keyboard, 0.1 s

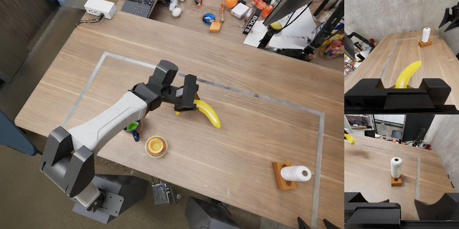R 445 671 -135, 10 49 87, 99 -10 -6, 74. L 88 639 259, 89 45 -3, -14 20 -97, 31. Camera 770, 0 95 32, 100 0 0

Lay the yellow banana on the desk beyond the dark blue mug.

L> a27 r2 w10 q2 x31
